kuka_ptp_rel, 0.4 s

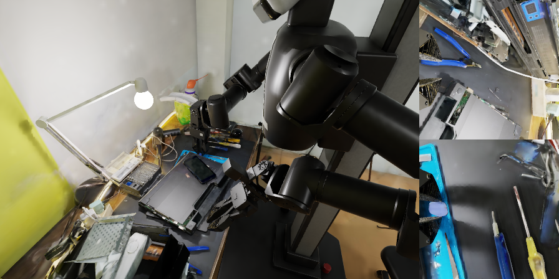R joints -42 -22 79 -103 -143 -89 -76, 358 -95 16, 1 -1 -100, -97 23 -1, 19. L joints 66 23 -3 -149 31 23 50, 190 303 100, 63 35 -69, 36 -92 -14, 22. Camera 85 662 717, 23 -76 -61, -96 -29 0

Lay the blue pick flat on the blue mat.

R: PTP_REL {A1 -0.16, A2 -0.24, A3 -0.15, A4 0.11, A5 -0.45, A6 0.76, A7 -0.32}
R: GRIP(30.5)
L: GRIP(22.7)
